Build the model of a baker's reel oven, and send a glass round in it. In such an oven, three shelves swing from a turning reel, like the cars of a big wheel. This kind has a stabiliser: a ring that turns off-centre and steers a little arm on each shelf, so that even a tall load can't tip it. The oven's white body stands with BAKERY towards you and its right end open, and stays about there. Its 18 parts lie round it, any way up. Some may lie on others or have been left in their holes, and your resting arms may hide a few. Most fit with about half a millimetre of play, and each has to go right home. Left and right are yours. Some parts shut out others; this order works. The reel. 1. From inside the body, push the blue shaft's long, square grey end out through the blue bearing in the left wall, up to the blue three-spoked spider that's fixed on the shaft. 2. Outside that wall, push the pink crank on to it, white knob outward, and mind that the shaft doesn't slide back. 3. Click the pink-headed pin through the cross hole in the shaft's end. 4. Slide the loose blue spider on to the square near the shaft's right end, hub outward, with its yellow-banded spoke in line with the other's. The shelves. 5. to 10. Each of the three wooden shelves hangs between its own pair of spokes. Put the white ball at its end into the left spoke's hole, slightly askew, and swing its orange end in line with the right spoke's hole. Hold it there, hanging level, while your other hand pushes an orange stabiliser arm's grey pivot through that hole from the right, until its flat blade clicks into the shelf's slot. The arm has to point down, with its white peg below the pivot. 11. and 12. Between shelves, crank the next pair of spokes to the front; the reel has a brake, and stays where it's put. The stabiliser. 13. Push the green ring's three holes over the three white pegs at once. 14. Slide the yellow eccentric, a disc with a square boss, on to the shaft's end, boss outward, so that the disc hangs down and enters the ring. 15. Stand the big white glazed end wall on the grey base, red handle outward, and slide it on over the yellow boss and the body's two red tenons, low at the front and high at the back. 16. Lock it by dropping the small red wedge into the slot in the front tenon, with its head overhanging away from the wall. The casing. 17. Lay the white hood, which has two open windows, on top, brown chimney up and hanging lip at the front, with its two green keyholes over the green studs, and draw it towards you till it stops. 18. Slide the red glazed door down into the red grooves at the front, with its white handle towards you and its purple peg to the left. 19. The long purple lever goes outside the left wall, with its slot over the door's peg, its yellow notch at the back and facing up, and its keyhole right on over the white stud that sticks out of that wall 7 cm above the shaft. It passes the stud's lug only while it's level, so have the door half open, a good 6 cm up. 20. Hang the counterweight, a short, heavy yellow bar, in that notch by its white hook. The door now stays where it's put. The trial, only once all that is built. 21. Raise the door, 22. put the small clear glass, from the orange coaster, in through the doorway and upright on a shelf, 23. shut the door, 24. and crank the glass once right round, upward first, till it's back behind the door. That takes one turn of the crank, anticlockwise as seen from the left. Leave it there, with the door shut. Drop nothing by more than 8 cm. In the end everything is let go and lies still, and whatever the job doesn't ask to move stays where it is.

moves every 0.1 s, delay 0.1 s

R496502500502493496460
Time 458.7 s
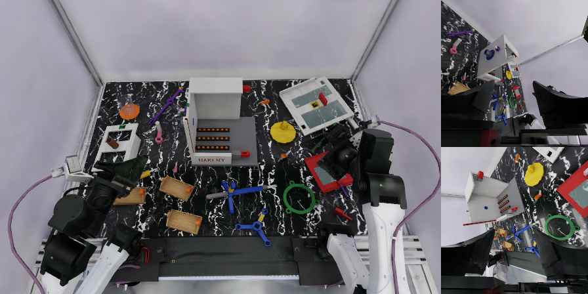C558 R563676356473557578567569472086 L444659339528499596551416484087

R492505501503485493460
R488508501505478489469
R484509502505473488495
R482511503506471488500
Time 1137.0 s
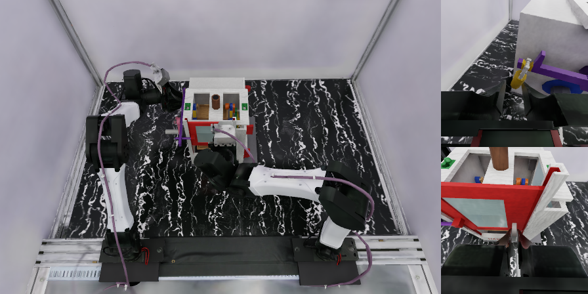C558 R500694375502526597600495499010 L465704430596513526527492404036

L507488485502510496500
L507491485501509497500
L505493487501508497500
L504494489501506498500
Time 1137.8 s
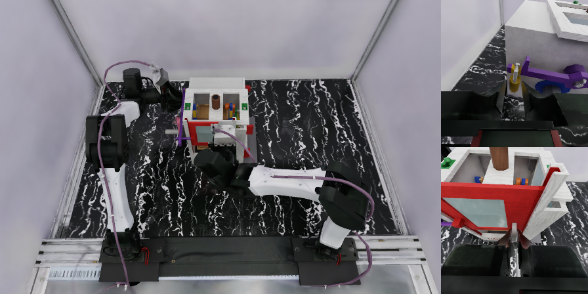C558 R500694375502526597600495499010 L466701427598508518518493402036

hold
hold
L500502500
L500502501
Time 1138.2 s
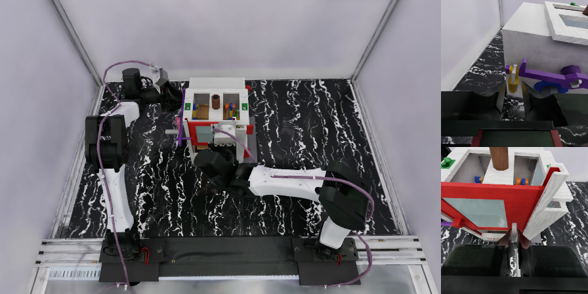C558 R500694375502526597600495499010 L467701427598508517518494402036

L500502501
L499502502
L499502502
L499502502
L500501501
L495504493498502500500
L491507485497504500500
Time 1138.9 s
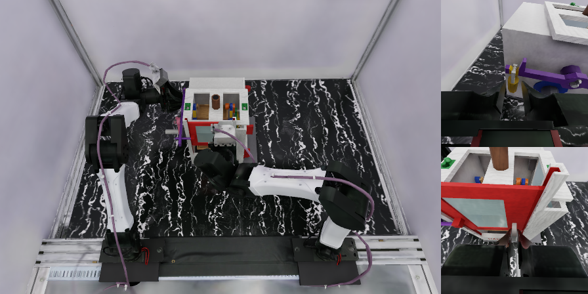C558 R500694375502526597600495499010 L467701426598508517518493402036

L482508478495504499500
L475506473495504498500
L468496476499502498465
L466489481502500499465
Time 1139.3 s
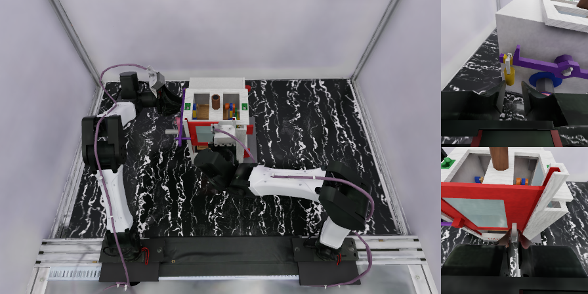C558 R500694375502526597600495499010 L462703423598509516517490402030

L474477482507496500477
L483466482510494502500
L498459472512491502500
L507456469512487502500
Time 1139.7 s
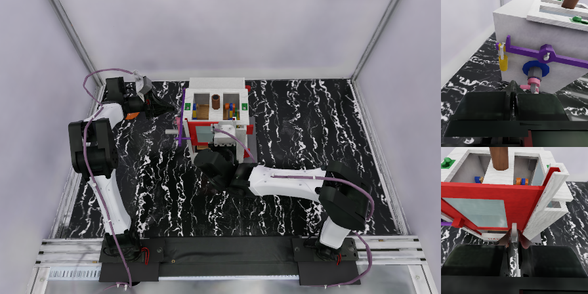C558 R500694375502526597600495499010 L454699416597510522523494403000

L510470472508488500500
L510481482505490499500
L510490492502493498500
L508500494499494498500
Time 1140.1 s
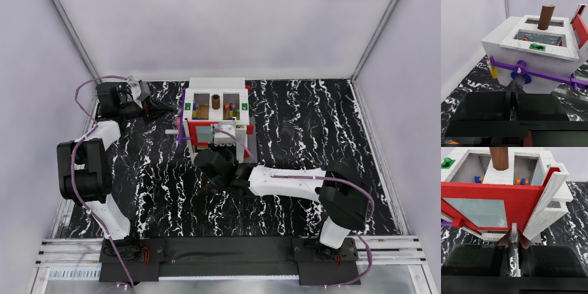C558 R500694375502526597600495499010 L456688405594508532532503405000

L507502494498495498500
L506499494499496499500
L506497495500497499500
L506498495
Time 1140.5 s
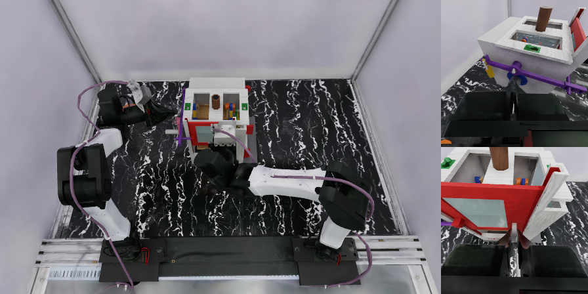C558 R500694375502526597600495499010 L457688402593507536536501407000

L506500495499498499500
L506502495
L505502498
L504502500
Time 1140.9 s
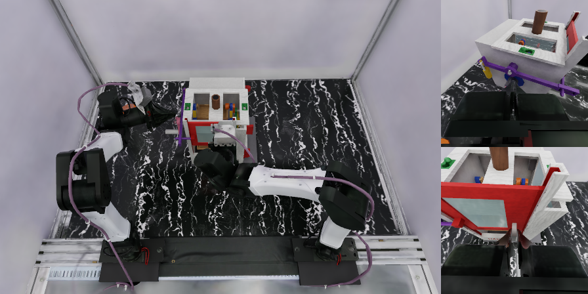C558 R500694375502526597600495499010 L458687400593507537537500407000

L503502502
L503503502
L503503502
L503503502
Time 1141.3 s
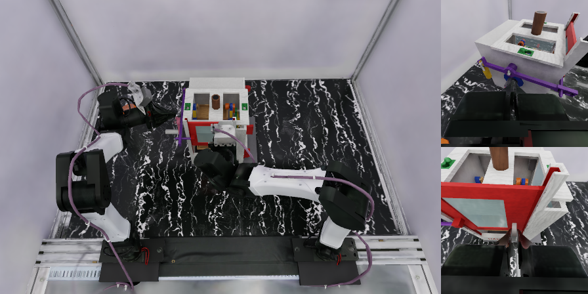C558 R500694375502526597600495499010 L458687400592507538538500407000

L502503501
L501503501
L500503501
L500503501
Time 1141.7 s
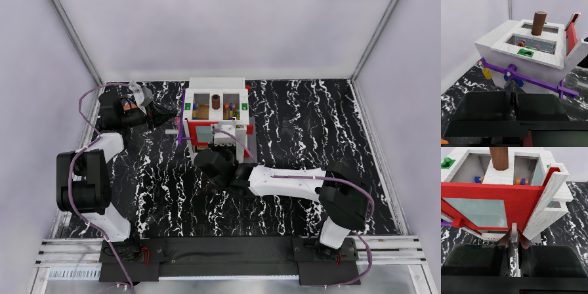C558 R500694375502526597600495499010 L459687400592507538538500407000

L500503501
L500503500
L500503500
L500503500
L500502500
L500502501
L500502500
L500502501
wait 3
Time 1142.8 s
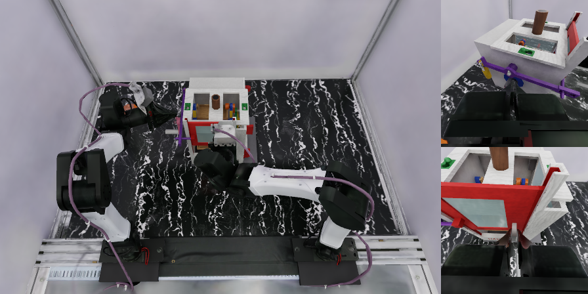C558 R500694375502526597600495499010 L459688400592507538538500408000

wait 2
L504499502501499500500
L507500503
L510501502
L510502500500500499500
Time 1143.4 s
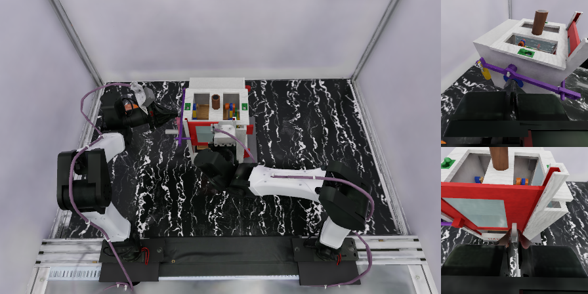C558 R500694375502526597600495499010 L460688400592507538538500407000

L507503500
L506503499
L506502498499501500500
L505501498
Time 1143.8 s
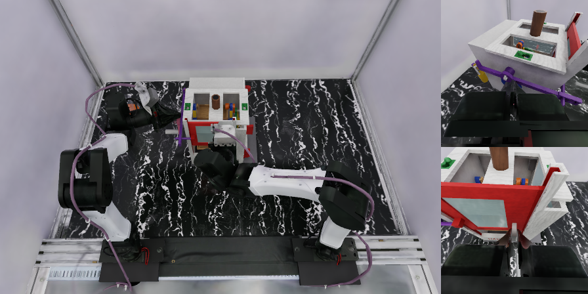C558 R500694375502526597600495499010 L463688400593506537537499407000

L506500497
L508500496499502500500
L508500496
L506500496
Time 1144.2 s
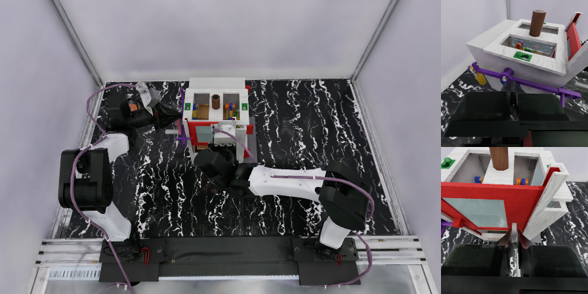C558 R500694375502526597600495499010 L464688400593506537537499407000

L506500496
L506500496
L506500496
L506500496
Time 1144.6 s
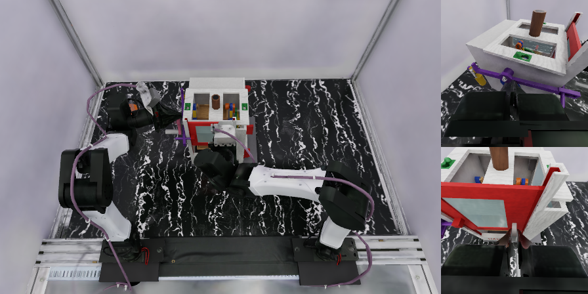C558 R500694375502526597600495499010 L464688400593506537537499407000

L506500496
L505500496
L505500496
L505500497
L505500497
L505500497
L505500497
L505500497
L505500497
L505500497
L498501495499503500500
L491503494499504500500
L488504499498504500500
L484504505498505500500
L484502515499504500500
L484499524500504500500
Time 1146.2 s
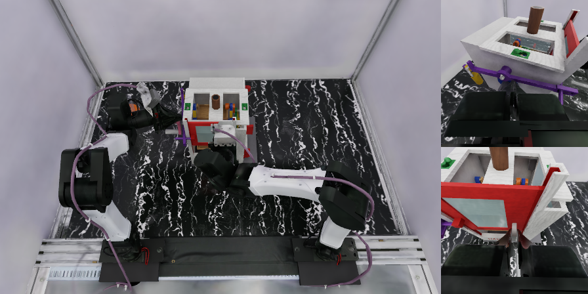C558 R500694375502526597600495499010 L464690399594507533533497406000

L485495529
L485492530504500500500
L486490525505499501500
L488489518506498501500
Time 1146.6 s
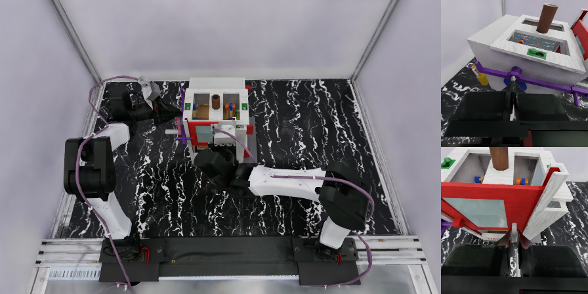C558 R500694375502526597600495499010 L464691406595508529530494405000

L488487515507497501500
L492489512506497500500
L496490511506497500500
L496490511506497500500
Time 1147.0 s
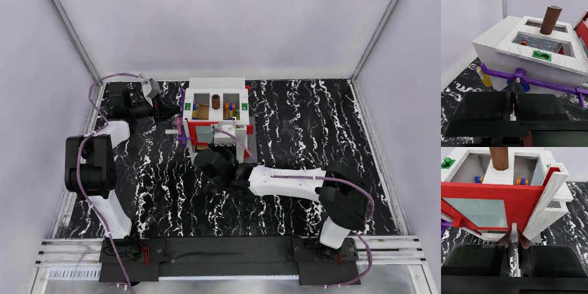C558 R500694375502526597600495499010 L463690407595508530530495405000

L498491509505498500500
L500492506505500500500
L502493504504500500500
L504493503504501500500
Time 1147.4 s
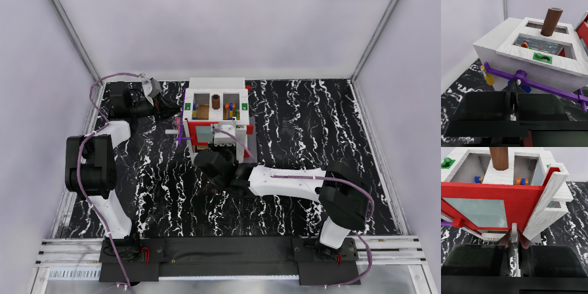C558 R500694375502526597600495499010 L464690408595507530531496405000

L506493502504502500500
L507493502504502500500
L507493502504502500500
L507493502504502500500
L507493502504502500500
L507493502504502500500
L507493502504502500500
L507493502504502500500
L507493502504502500500
L507493502504502500500
L507493502504502500500
L507493502504502500500
L507493502504502500500
L507493502504502500500
L507493502504502500500
L501498498502503500500
L496502495499504500500
L487504495499503500500
L478507496498502500500
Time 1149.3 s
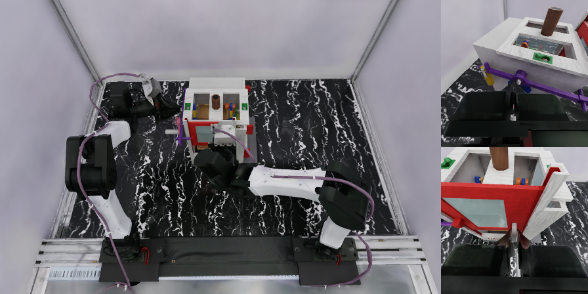C558 R500694375502526597600495499010 L464690408595508530531496405000

L467506504500497502540
L456506513502491504540
L456503518504489504540
L456500526507483505540
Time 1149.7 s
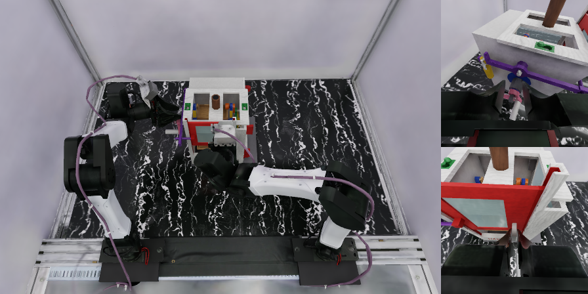C558 R500694375502526597600495499010 L459694407594510531532494405040

L458499532509479507540
R500501500 L456500535510474508527
R501501499500500499491 L451501536510470509500
R502500498499500498491 L446504532510468509500
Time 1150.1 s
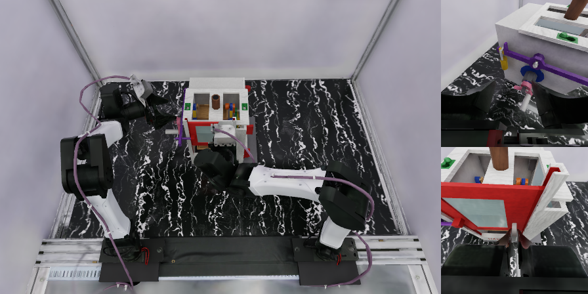C558 R500694375502526597600495499010 L452695413588514545546499411082

R504499498498501498491 L443504529509467508500
R505492497498501497491 L440500525510467508500
R506484496497501497491 L438494523511466508500
R506476496498500496491 L437490520512466507500
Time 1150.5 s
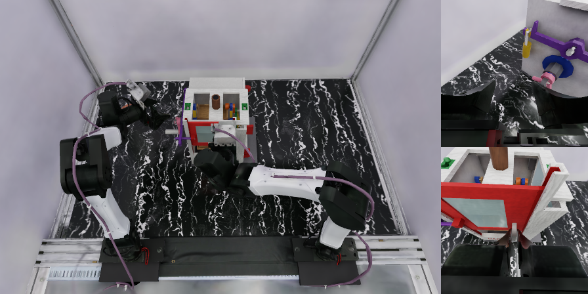C558 R500694375502527596600495499010 L442703419572520566567504426082

R506468497498500496491 L435485519513465506500
R506461497500500497491 L434483517513465505500
R505453497502500498491 L433482516513465504500
R503447498505501500490 L434482514513465502500
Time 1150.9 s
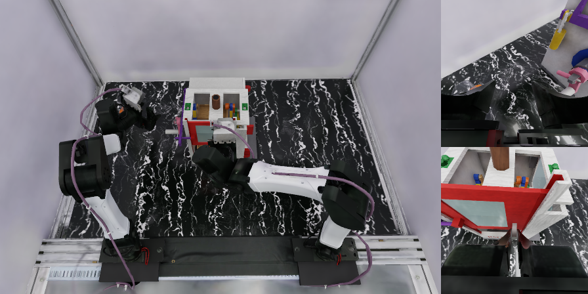C558 R500693375502532595600493500010 L430707422551522583584510447082

R503442500507502503490 L434482512513465501500
R502446500508502504490 L437486511513465499500
R501455500508502505490 L438492511512466497500
R501463500507502505490 L443504511510468495500
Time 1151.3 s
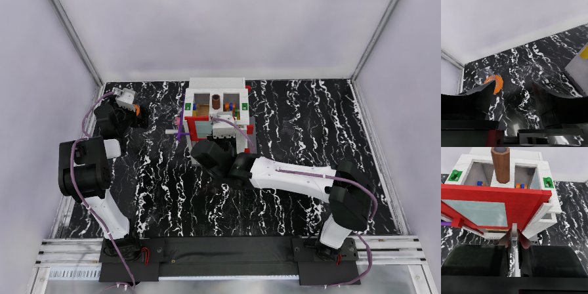C558 R500687375502532595600492500010 L418707424526518595595513472082

R501466500507502505490 L449516511508471493500
R501466500507502505490 L456521510506474492500
R501466500507502505490 L463519509507477492500
R501467500507502505490 L467511508508480494500
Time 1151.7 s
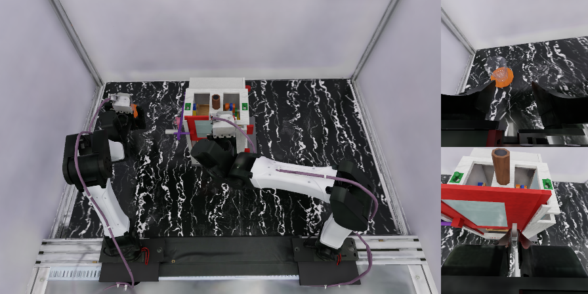C558 R500687375502532595600492500010 L409717426505518598600507494082

R501467500507502505490 L473504508509483495500
R501473501506502504490 L478498507509486497500
R500484501504501503490 L480494507509488498500
L480491507509490498500
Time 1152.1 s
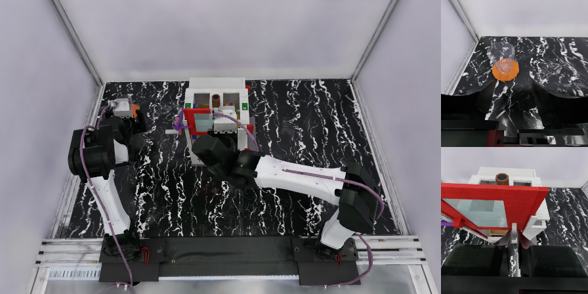C558 R500678375502526596600496499010 L406726427493520598600502506082

R500507501 L480491507509491499500
R500507501 L480491507508491499500
R500507501 L481490507508492499500
R500507501 L482490507508492499500
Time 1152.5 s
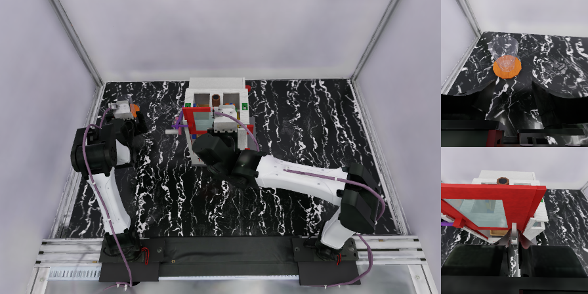C558 R500677375502526597600496500010 L405729426489520597599500511082

R499507501 L483487508509493500500
R499507500 L484485508509494501500
R499506500 L484482508509495501500
R498506500 L484480509509495501500
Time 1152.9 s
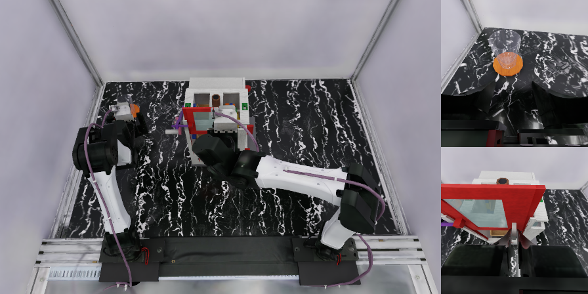C558 R500677375502525597600496499010 L405732426486521597599499514082

R498506500 L484479509509495501500
R498506500 L484480508509496501500
R498506500 L486481508508496501500
R498506500 L489487505506497501500
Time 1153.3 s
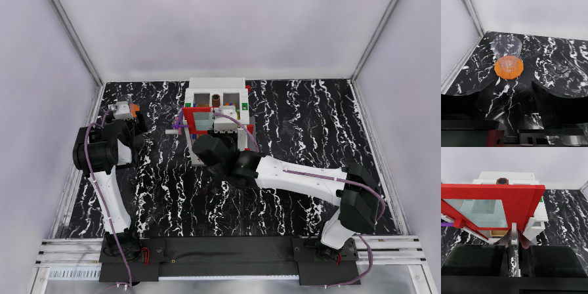C558 R500677375502525597600497499010 L404729428485517597599499515082

R499506500 L491493502503498500500
R498506500 L493499500
R499505500 L495502499
R499504500 L499502499
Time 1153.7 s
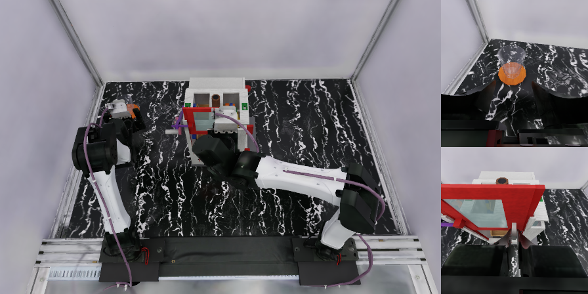C558 R500677375502525597600497498010 L401726429483512598598499518082

R499504500 L502502500
R499504500 L503502500
R499504500 L502502500
R499504500 L502501500
R499504500 L502501500
R499503500 L501502500
R499503500 L501501500
R499503500
R499503499 L501502500
R499503500 L501502500
R499503499 L501501500
R499503500
R499503500
R499503499
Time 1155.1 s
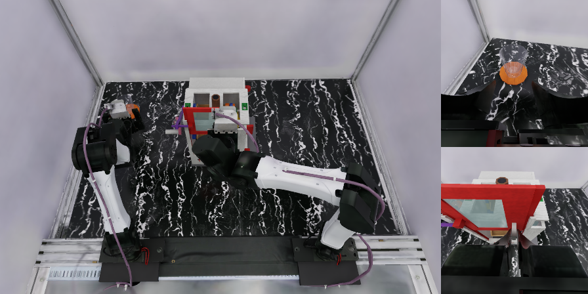C558 R500677375502525597600498498010 L401727429482513598598499518082

R499503499
R499502500
R500502500
hold
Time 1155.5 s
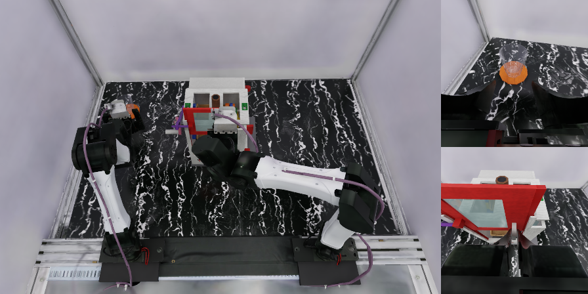C558 R500678375502525597600497498010 L401727429482513598598499518082

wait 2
R500500500
R500500501501500500491
R500500501501500500517
R500500501501500500517
R500500501501500500516
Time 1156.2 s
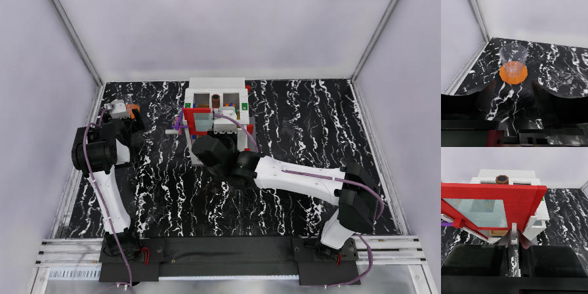C558 R499678375502526597600496499017 L401727429482513598598499518082

R501498500
R502495500502502501500
R503494500502502501500
R503495500
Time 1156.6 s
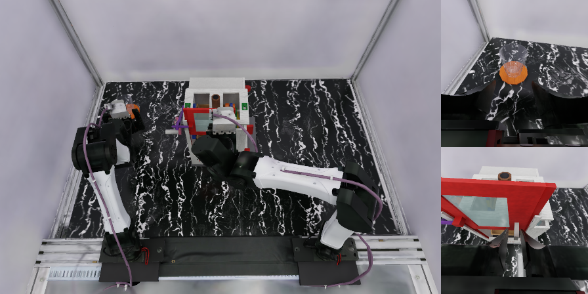C558 R499679376500526596600496501026 L401727429482513598598499518082

R503495500
R503496500
R503496499
R503496499
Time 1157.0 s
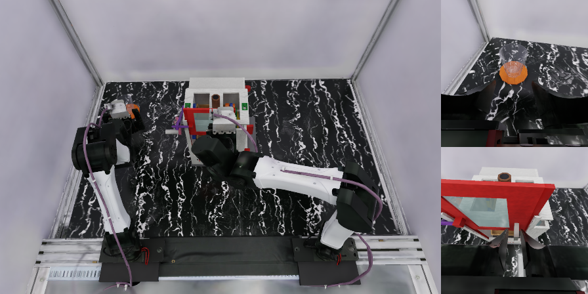C558 R499679376501526597600497500026 L401727429482513598598499518082

R502497499
R501498499
R501498499
hold
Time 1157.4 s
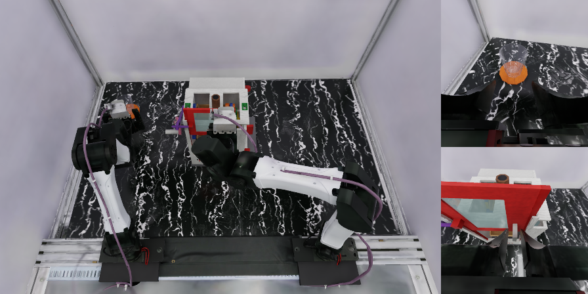C558 R499679376502525597600496499026 L401727429482513598598499518082

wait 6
L498501512505500501500
L496501522510500502500
L495502526512500503500
L496510521507500502500
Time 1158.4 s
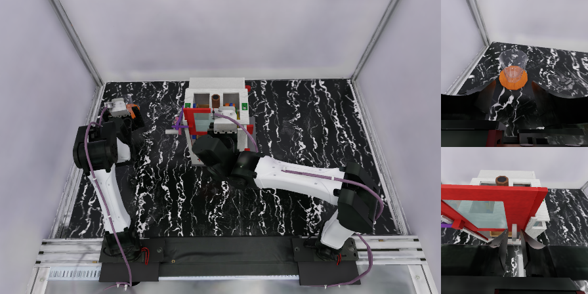C558 R500678376502525597600497498026 L400726433482508598598499518082

L497509516504500501500
L498504515503500501500
L498504513
L498510509
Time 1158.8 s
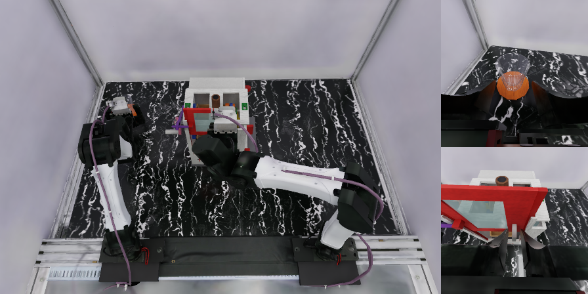C558 R500678376502525597600497498026 L399728439482503598598499518082

L498513505
L498512506
L499510507
L499509508
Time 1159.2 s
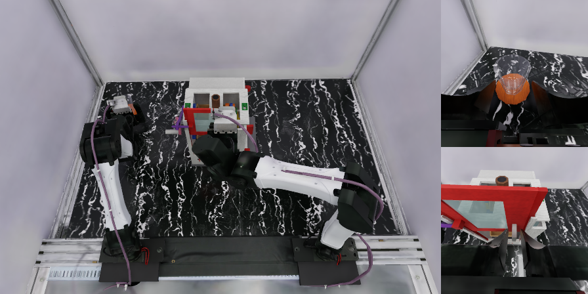C558 R500678376502525597600497498026 L399729441482502598598499518082

L499511506
L499513502
L499515499497500500500
L500515498496499500500
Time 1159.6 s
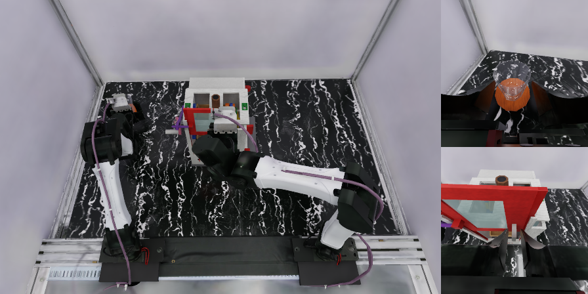C558 R500678376502525597600496498026 L398728443482500598598499518082

L500514498496500500500
L500514498496500500500
L498513498497499500500
L500510499
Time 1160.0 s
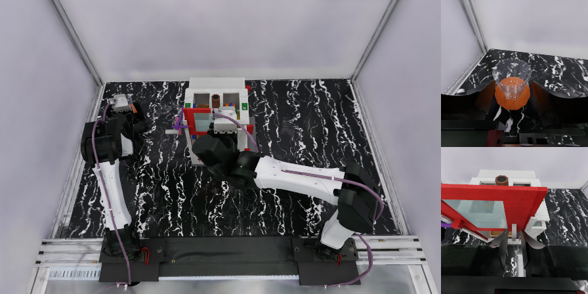C558 R500678376502525597600496498026 L398730443482502598598499518082

L500505500
hold
L498496500
L499496501
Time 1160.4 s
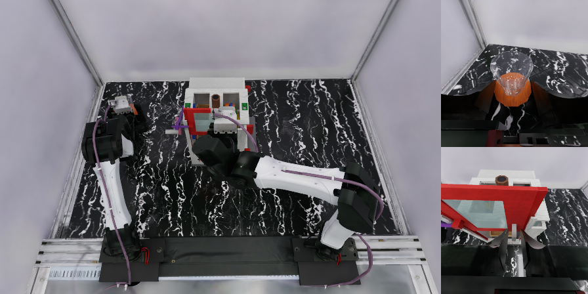C558 R500678376502525597600497498026 L398732443482504598598499518082

L499497501
L499497501
L499497500
L500498500
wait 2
L499498500
L499498500500500500460
L499498500500500500460
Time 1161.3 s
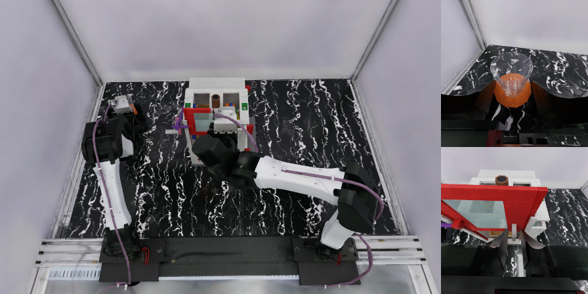C558 R500678376502525597600497498026 L398732443482504598598499518077

L500498500500500500460
L501498500500500500460
L501499500500500500460
L500498500500500500460
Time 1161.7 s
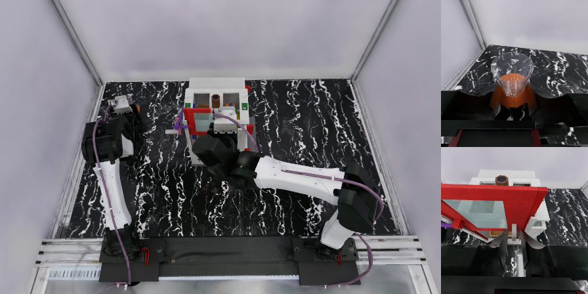C558 R500678376502525597600497498026 L398732443482504598598500518050

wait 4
R502500496500501499500 L500504492492500501490
R505500491500503499500 L499509485484500502490
R506499489500503499500 L506507485477502507490
R505497487 L514505487474505511490
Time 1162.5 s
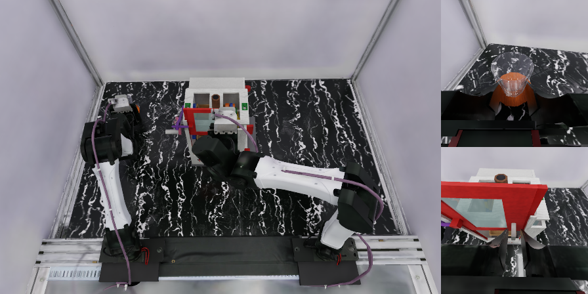C558 R500679375503526597600496498026 L398732442482509598598502518050

R505493487 L523498491474508514490
R506490488502503500500 L530492493475510515490
R507488488502503500500 L534481496479510514490
R507486488503503500500 L533470498483508513490
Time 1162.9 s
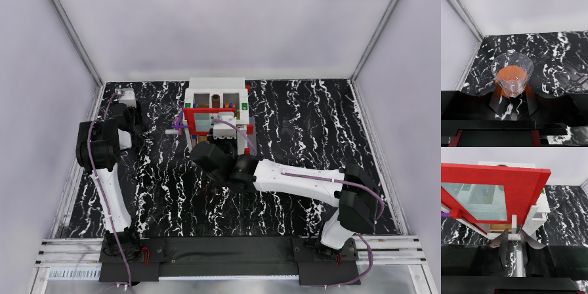C558 R500681372503528596600495499026 L403731439485530594598516510050

R506486489503503500500 L529460499488506511490
R505485489504503501500 L525452499492502509490
R505484490504504501500 L522448498495499507490
R505483490504504501500 L522448497496496505490
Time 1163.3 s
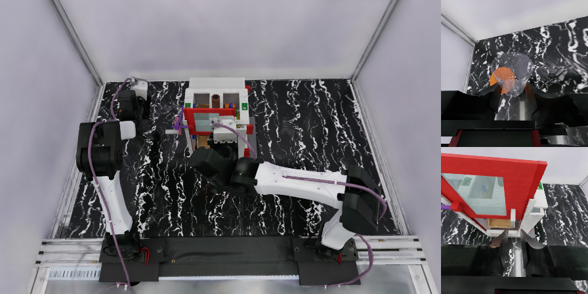C558 R501681368503528596600493499026 L412722439489542590597526500050

R506483492504504501500 L516460497497496503490
R504481492504503502500 L516459496499493502490
R503479492504503503500 L517458494500491500490
R502478491504502503500 L519453493501489499490
